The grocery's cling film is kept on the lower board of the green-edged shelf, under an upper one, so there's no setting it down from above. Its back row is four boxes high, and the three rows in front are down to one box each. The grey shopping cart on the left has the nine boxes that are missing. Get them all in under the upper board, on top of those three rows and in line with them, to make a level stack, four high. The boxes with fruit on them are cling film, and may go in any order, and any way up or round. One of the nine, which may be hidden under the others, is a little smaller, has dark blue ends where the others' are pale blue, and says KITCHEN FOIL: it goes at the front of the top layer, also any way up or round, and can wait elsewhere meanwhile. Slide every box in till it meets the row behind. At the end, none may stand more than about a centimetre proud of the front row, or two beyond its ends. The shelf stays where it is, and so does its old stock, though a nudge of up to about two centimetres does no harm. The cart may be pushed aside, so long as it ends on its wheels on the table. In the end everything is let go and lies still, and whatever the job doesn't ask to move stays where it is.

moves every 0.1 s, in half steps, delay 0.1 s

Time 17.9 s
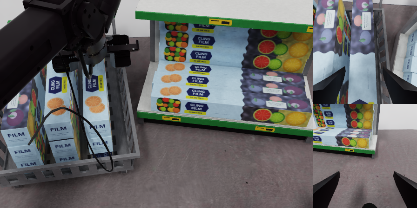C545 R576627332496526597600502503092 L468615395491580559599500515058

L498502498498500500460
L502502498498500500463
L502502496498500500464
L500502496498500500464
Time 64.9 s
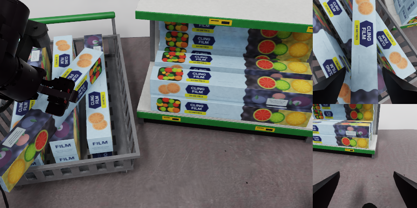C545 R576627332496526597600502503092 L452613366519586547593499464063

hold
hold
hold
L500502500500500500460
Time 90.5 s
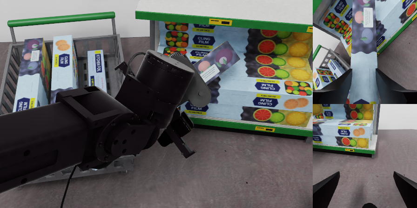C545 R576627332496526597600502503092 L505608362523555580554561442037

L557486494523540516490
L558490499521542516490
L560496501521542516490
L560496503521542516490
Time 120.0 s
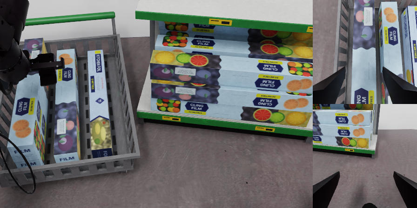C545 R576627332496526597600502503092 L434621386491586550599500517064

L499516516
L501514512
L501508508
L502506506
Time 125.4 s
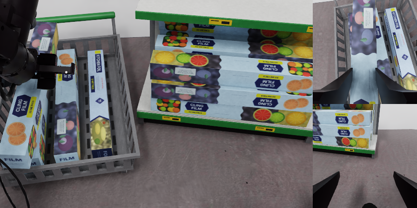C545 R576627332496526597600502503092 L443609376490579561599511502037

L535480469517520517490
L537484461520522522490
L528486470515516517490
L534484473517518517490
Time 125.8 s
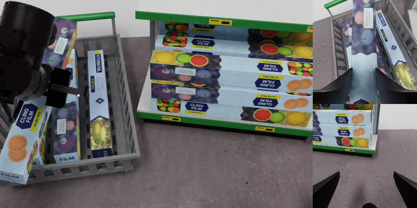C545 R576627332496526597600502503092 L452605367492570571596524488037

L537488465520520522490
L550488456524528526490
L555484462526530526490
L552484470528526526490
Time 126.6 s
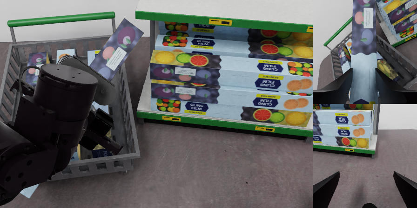C545 R576627332496526597600502503092 L469602355501546589579554471037

L568492499526528524490
L572494506526528524490
L572498508526528526490
L574498508526528526490
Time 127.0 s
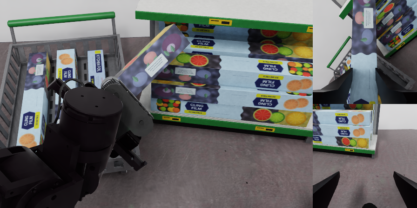C545 R576627332496526597600502503092 L482601355511533594564570468037

L576500508526530524490
L580502508526532524490
L580502508526532524490
L580504508526532524490
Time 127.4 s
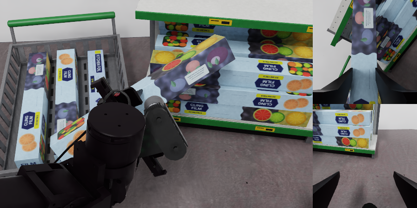C545 R576627332496526597600502503092 L498602357526520594543585470037

L582504508526532524490
L583502510526532524490
L583502510526532524490
L581506512526534524490
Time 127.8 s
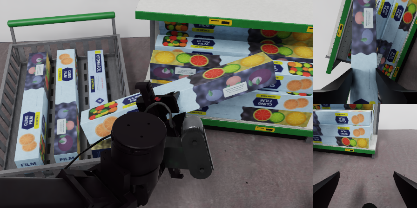C545 R576627332496526597600502503092 L512604359541513591523594476037

L583510512526534524490
L554506508517522513490
L549508514517520513490
L560510523519522516490
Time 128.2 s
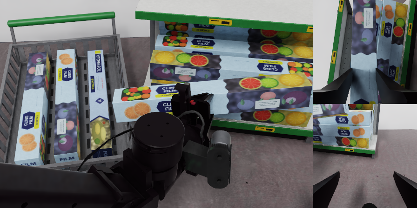C545 R576627332496526597600502503092 L523606361552509585510598484037

L555512516517522513490
L540516533511516511490
L530512550510512507490
L526516556508510507490
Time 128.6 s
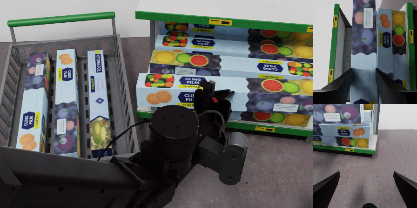C545 R576627332496526597600502503092 L532608366561506579502600492037

L519520536504508506490
L516516529502506504490
L514510527
L510508527
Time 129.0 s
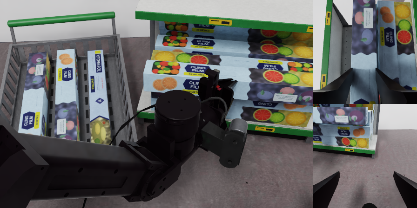C545 R576627332496526597600502503092 L536609375563505578499600495037

L504512526
L502512522
L502514520
L501514514
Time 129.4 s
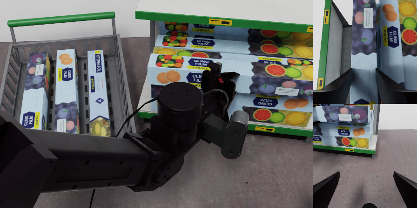C545 R576627332496526597600502503092 L536609378563504577499600495037

L501518512
L501520512
L501524514
L499522512
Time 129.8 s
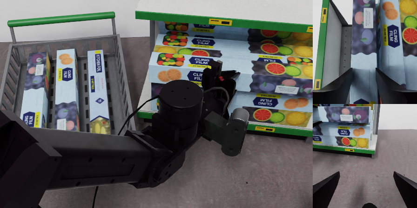C545 R576627332496526597600502503092 L537610380563504577499600495037

L497516510
L497512508
L498512506
L498512506
L496512506
L498512506
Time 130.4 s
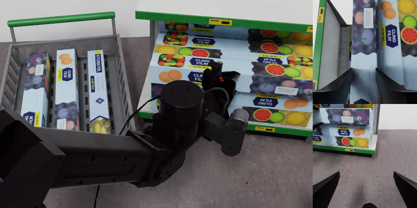C545 R576627332496526597600502503092 L537611381564505577499600495037

L498508504
L498506502
hold
hold
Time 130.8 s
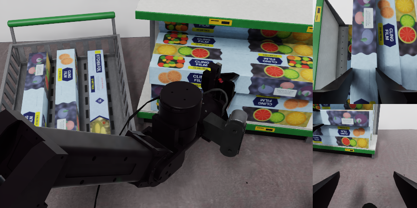C545 R576627332496526597600502503092 L537613381564505577499600494037

hold
L498500500500500500528
L498500500500500500528
L498500500500500500523
L500506498498500502506
L502506496
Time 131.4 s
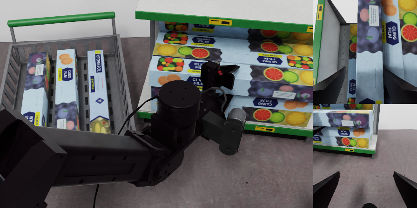C545 R576627332496526597600502503092 L536612382563504577500600495063

L502506496
L502506496
L502502496
L500500494
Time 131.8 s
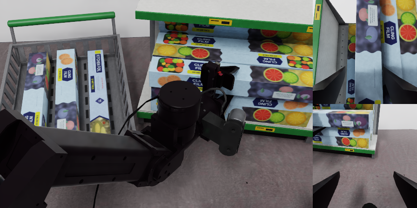C545 R576627332496526597600502503092 L536613382563505577499600494063

L499498486
L498498478
L502486470
L504474468
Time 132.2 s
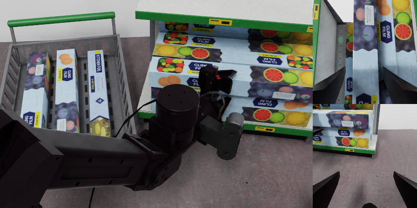C545 R576627332496526597600502503092 L535613379562507578497600493063

L506454480
L504446494
L506464525
L509482541
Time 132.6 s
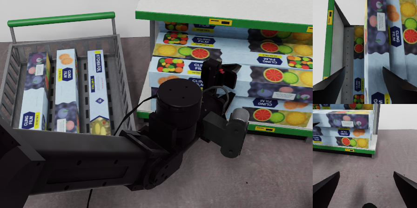C545 R576627332496526597600502503092 L536606377563505578499600494063

L509504543
L505516540
L500516530
L494516520
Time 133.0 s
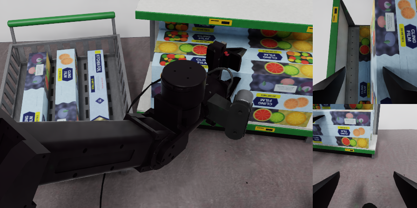C545 R576627332496526597600502503092 L538603383564504576500600495064

L493516513
L491516513
L491516513
L490516505
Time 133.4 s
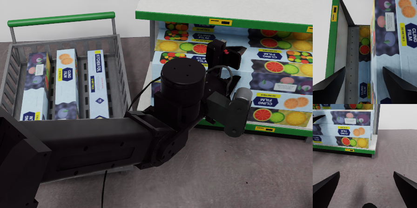C545 R576627332496526597600502503092 L538603383565504576500600495064

L488516499
L488516495
L490508493
L495498488
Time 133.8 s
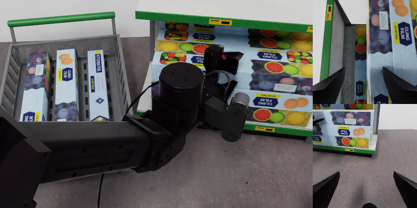C545 R576627332496526597600502503092 L536606383563507577498600493064

L497492484
L501490488
L505492492
L504494496
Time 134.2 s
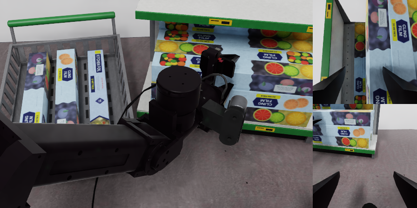C545 R576627332496526597600502503092 L535606381563507578498600493064

L502494496
L504494496
L504496498
L502496498
hold
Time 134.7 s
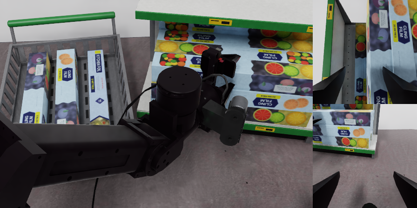C545 R576627332496526597600502503092 L535605381563506578498600494064

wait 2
L488492477
L473484456
L451486458493492491500
L434494473485482483500
L449504490487482485500
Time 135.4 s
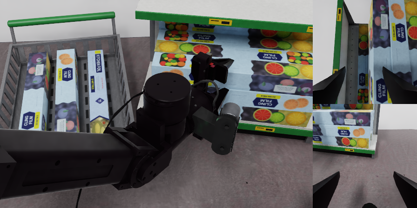C545 R576627332496526597600502503092 L530603374562506578501600492064

L448508500483480483500
L436512503480476478500
L423514508476470474500
L423516510476468474500
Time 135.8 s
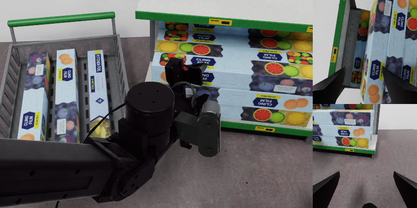C545 R576627332496526597600502503092 L517604373550509586516597481064

L427518510474468474500
L429520511474470474500
L429524511474470474500
L429524511474470474500
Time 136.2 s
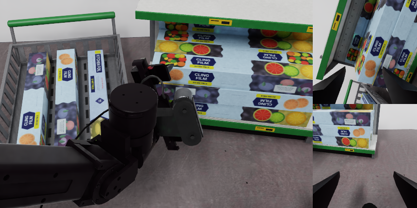C545 R576627332496526597600502503092 L504607374535515592535589472064

L431524511474470476500
L431522509474470474500
L431524509474470474500
L431524509474470474500
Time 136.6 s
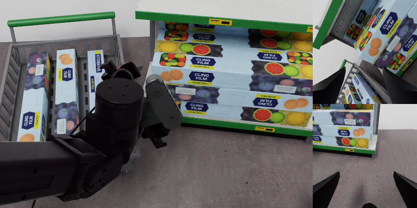C545 R576627332496526597600502503092 L492610376521525595554578467064

L433526509474470476500
L437522509474468476500
L439518509474468474500
L439516509476470474500
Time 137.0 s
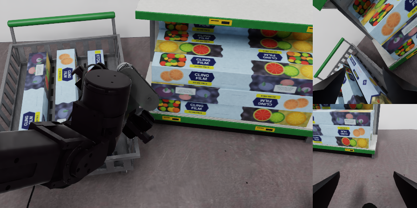C545 R576627332496526597600502503092 L482613378510536593568565467064

L439518507476470474500
L441518507476470474500
L447516506474470474500
L450516504474470474500
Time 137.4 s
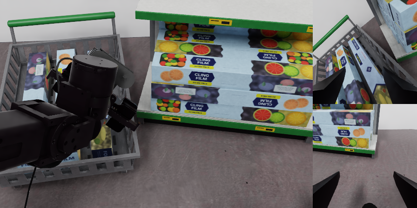C545 R576627332496526597600502503092 L470616380498551586585546474064

L454520502474470474500
L456526503474470476500
L458524503474470476500
L462522501474472476500
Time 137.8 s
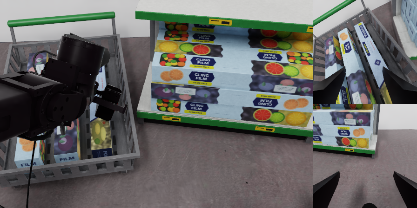C545 R576627332496526597600502503092 L463618381493562578594531484064

L474516498481482484500
L478516498481480484500
L478514500479478482500
L484514499483482485500
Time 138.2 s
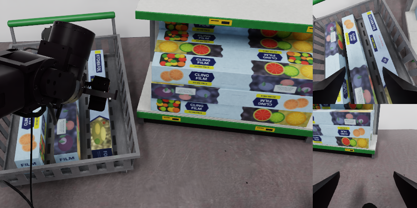C545 R576627332496526597600502503092 L458619381491573568599517496064

L480516496483482487500
L484514499483482487500
L484512499483482485500
L480512496481480484500
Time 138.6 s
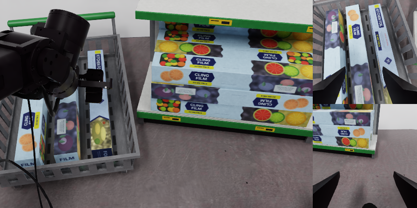C545 R576627332496526597600502503092 L455621382491579560600507505064

L480514496479478482500
L484514495481480484500
L490512493487488493500
L494510496492496497500
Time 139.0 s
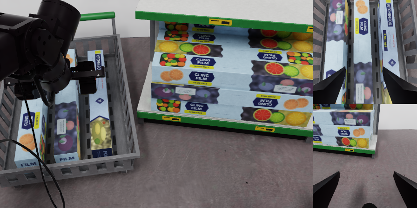C545 R576627332496526597600502503092 L453621382492585553599499516064

L496508498
L498506498
L496506498
L496506498
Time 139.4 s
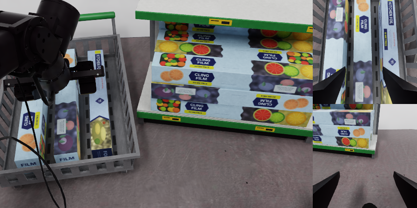C545 R576627332496526597600502503092 L453622381493586551599498516064

L496504500
L496502500
hold
hold
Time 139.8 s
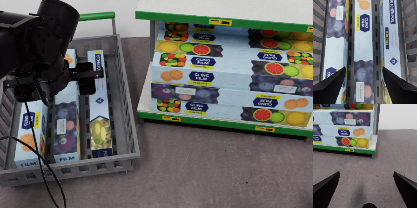C545 R576627332496526597600502503092 L452622381493586550599499517064

hold
L496520520
L493534534
L491540537
L496522524
L500514522
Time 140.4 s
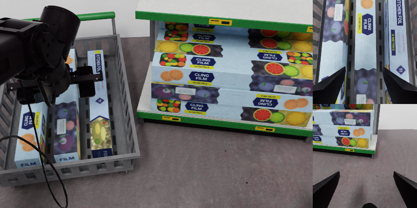C545 R576627332496526597600502503092 L451629386491587549598500518064

L502514522502502500500
L500520522
L499516518
L499510516
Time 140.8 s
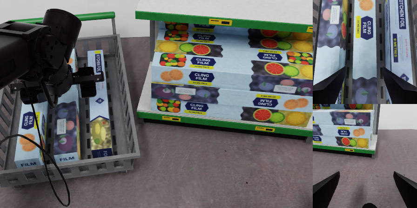C545 R576627332496526597600502503092 L450632389491587549598500518064

L501510514
L503512514
L501512514
L501510512
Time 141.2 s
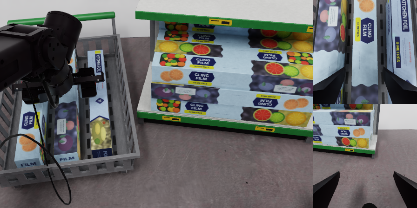C545 R576627332496526597600502503092 L450634392491586549598500518064

L501504508
L504502504
L504500502
L504500502
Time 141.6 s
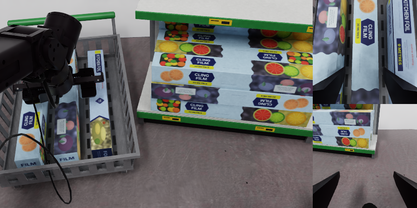C545 R576627332496526597600502503092 L450635392491586550598500518064

L504500502
L504500502
hold
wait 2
L500502500500500500460
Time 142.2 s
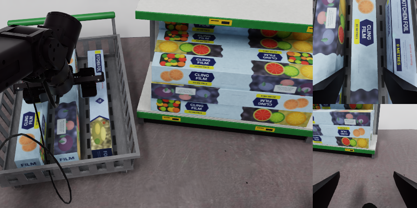C545 R576627332496526597600502503092 L450635392492586550599500517064

L500500500500500500460
L500500500500500500460
L500500500500500500463
L500500500500500500464
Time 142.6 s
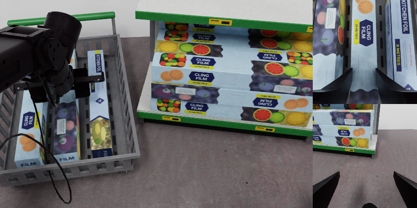C545 R576627332496526597600502503092 L450635393492586550599500517037

L500502500500500500464
L500500500500500500464
hold
L500496500
L500484500
L500472500
L500442500
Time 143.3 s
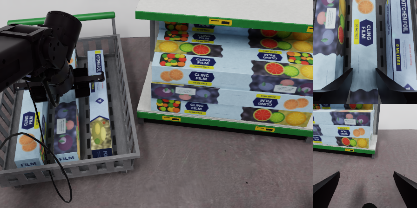C545 R576627332496526597600502503092 L450633392492587549599500517037

L500420502
L498422496
L499438488
L499458486
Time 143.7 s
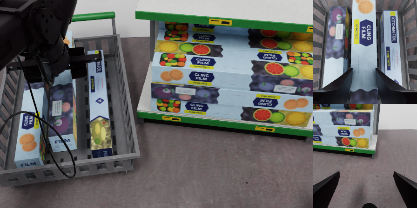C545 R576627332496526597600502503092 L450621393492586550599499517037

L499464492
L500478496
L500490498
L500494500
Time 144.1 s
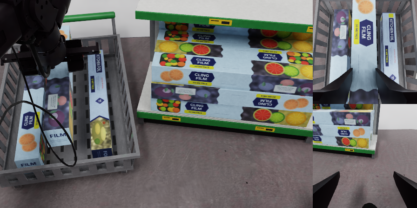C545 R576627332496526597600502503092 L450617391492587549599500517037

L500492502
L500492502
L500492502
L500492502
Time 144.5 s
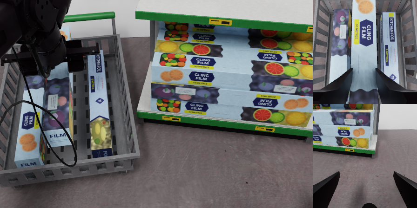C545 R576627332496526597600502503092 L450617391492587549599500517037

L498494502
L498496500
hold
hold
